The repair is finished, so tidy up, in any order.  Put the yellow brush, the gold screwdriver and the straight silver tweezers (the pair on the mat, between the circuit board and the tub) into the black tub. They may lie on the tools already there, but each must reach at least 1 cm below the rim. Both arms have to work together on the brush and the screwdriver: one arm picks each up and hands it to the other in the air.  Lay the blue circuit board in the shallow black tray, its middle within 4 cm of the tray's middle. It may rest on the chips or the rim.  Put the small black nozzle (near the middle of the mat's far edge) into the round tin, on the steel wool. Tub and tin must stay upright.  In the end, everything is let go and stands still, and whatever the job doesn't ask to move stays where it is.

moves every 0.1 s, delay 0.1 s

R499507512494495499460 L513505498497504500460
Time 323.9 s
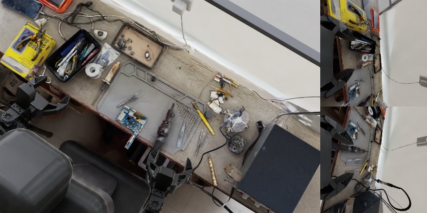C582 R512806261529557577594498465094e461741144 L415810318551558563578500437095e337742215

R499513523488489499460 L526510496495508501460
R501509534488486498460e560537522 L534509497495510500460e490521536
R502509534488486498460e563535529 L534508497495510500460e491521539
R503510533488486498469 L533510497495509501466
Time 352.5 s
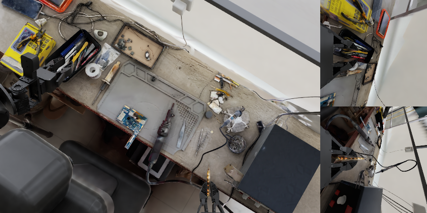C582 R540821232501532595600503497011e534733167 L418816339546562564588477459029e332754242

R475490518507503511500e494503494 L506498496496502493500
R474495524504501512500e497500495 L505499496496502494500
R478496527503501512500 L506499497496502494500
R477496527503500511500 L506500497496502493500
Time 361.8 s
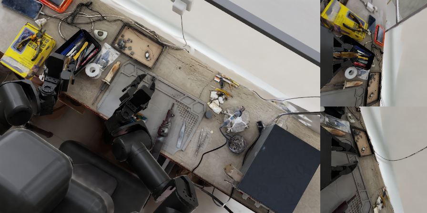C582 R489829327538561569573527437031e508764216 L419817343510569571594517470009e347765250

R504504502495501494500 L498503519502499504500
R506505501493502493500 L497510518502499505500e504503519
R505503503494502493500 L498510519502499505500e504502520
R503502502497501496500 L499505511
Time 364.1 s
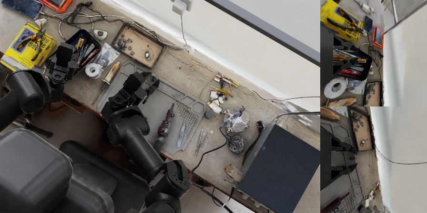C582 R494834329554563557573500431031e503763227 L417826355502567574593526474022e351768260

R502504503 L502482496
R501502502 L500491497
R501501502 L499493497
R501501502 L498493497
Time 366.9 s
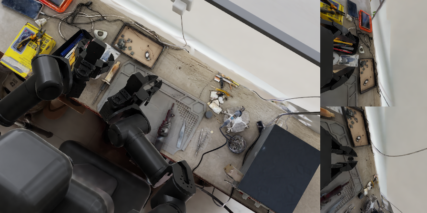C582 R500825323561562550565496424015e507763225 L448815352518572567583526450084e367770275

R531501477498512495500e496506486 L531503489497515502500
R530501477497512495500e493507485 L528504486497516502500
R530503475496513496500 L526505483497517502500
R529501477497512496500 L521507479497518503500
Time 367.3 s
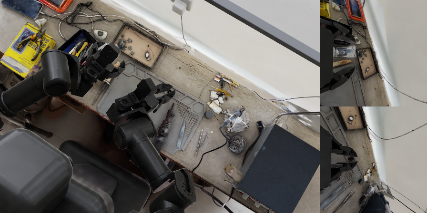C582 R512825314573559536551489415015e506764220 L460816347530575559570525433084e369768284

R530500477498511496500 L518507478497518503500
R532500476498510496500e491508481 L515508477497518503500
R531502474497511496500 L513508476497517503500
R528502474498511497500 L509508475497517503500
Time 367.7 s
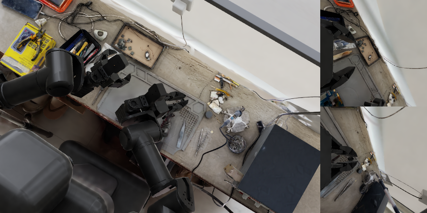C582 R523825306580555525539484409015e505766216 L467819338540579547552523418084e368765291

R527501475498510497500 L508508474496518502500e493485524
R528501474498509497500 L506508474497518502500e493484525
R527500475498509497500 L506508474497518502500
R528500474498509497500 L506509472497518503500
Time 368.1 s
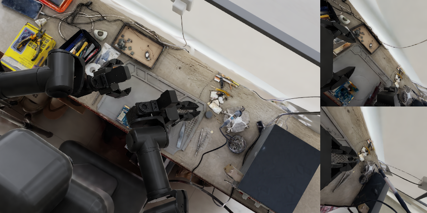C582 R535825295585551510524479405015e500768210 L471824326547583529526518405084e365759300

R527500474498508498500 L505509473497518503500
R527500474498508497500 L505509472497518502500
R529498474499507497500 L504509474497518502500
R528500473499507497500 L503510473497518502500
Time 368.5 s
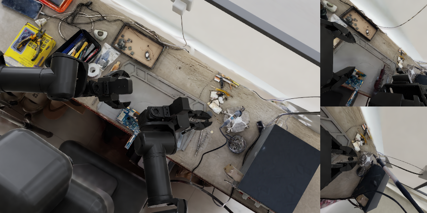C582 R546825285588548500513476404015e499769205 L473827313550586512500513401084e366754307

R529499473498507497500e494502488 L503510474497517503500
R528499473498507497500e490503489 L503511473497517503500
R526500472499508498500 L505509473497518502500
R516499484499504499500 L502506485498511501500
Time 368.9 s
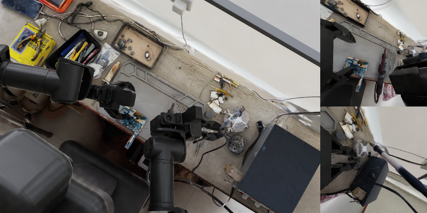C582 R556825276589545491504473404015e498769201 L474831303548587497478508403084e369751311

R516501487499503498500 L502505488499509501500
R517502486499504498500e493502497 L502506485498510502500
R519502484499504498500e491502497 L503506483498511502500
R509502490 L502504492499506501500
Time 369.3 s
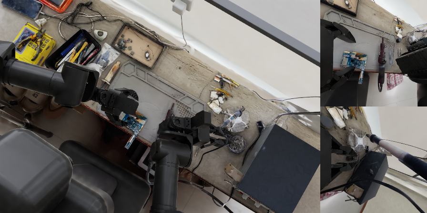C582 R564825269590542485497472404015e498769199 L476833294544588484461503408084e373749314

R509504493 L501504494499505500500
R509505496 L501504492499506501500
R510505495 L501504492500506501500
R510503496500501499500e495501503 L501502494500505500500
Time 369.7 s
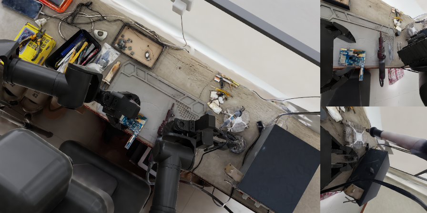C582 R567827267589542484496472404015e497770199 L476835291542588479453502412084e376748315

R509503497e495501504 L500503495499504500500
R506505497 L501502495499504501500
R506504496 L501502495499504501500
R507502498500501500500 L501502496500504500500e503502499
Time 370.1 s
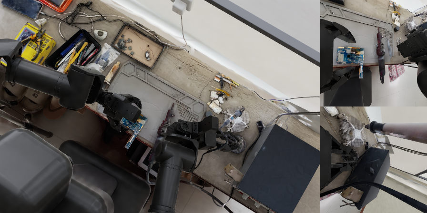C582 R569829266589542483495471404015e496770200 L476836288540588475448500415084e377747316

R505501499 L500502498
R504499500 L500501498
R502499501 L500500500
R502499501
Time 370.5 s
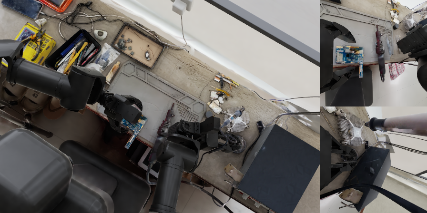C582 R571830265589542482494471404015e496770200 L477836287539588475446500416084e378748315

R502498501
R501498501
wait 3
R501499500500500499514 L500505499
R501500500500500499511 L500508499
R500501499500500500509 L500509497
L500509497
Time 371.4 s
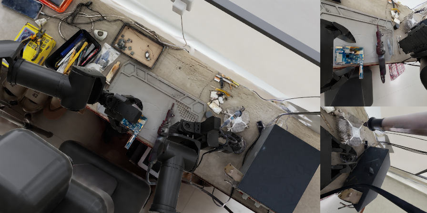C582 R571829265589541482494472404023e496770201 L477838288540588475446500416084e378748315

L500509497
L499509497
L499508497499500500500
L500505498
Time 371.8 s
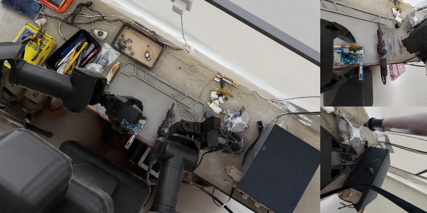C582 R571829265589541482494472404025e496770200 L477841287540588475446500416084e379749314

L499502498
L500500498
L499500498
L499501498
L500501498
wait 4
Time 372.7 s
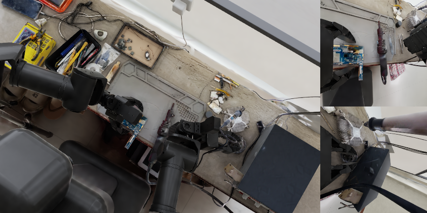C582 R571829265589542482494472404025e496770200 L477842287540588474446500416084e379750314

R494496503 L500500500500500501477
R489492505 L500500500500500500477
R485490508500498501500 L500499500500500500481
R483491510 L498500501500499501491
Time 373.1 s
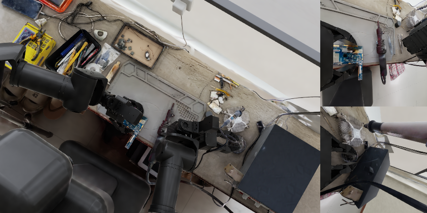C582 R569828266589542482494471404025e496770200 L478841286540588474446500416070e379750314

R484493511501498501500 L497501501500499501494
R484495512502497501500 L498501501500500501494
R484496512501497501500e488503502 L497488505500497501494
R484497513501497501500e487503503 L498475509500495500504
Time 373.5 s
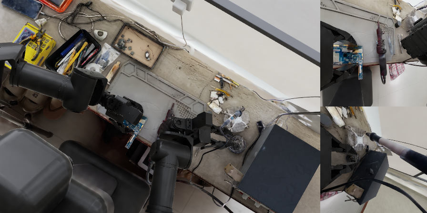C582 R563825270589543486498472404025e494770199 L477841286539588474447499415068e379749314

R484499514501497502500 L503476521501489499500
R486498513501497501500 L505485531501484499500
R485498514501497501500 L503494534500481499500
R485498515501497501500 L503497533500481499500
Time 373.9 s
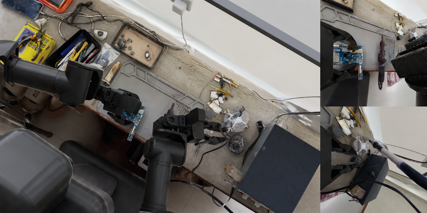C582 R557825274589544490503473404025e491771200 L476834296543589482462499407068e375749314

R485497516501497501500 L502499533500481500500
R485497516502497502500 L502499534499481500500
R486497515502496502500 L503498534499480500500
R486497515501496501500 L502498535500480500500e500514484
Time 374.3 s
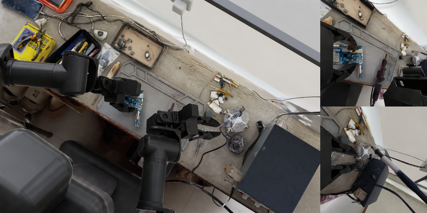C582 R552824279589546494507474404025e489771202 L477834309546589494489499401068e373753310

R485497515501497501500 L502497533500481499500e502514483
R485497516501497501500 L502498533499481499500
R486497515501496501500 L502498534499480500500
R485497515501496502500 L502497534500480500500
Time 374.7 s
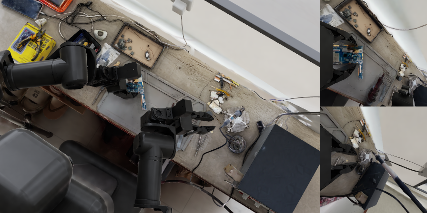C582 R546824284588548499512475404025e488771203 L477834323546589507516500401068e374757304

R485496515502496502500 L502496533500480499500
R485495516502496502500 L501497534499481499500
R485496516501496501500 L501497534499481499500
R485496516502496502500 L500496535500480500500
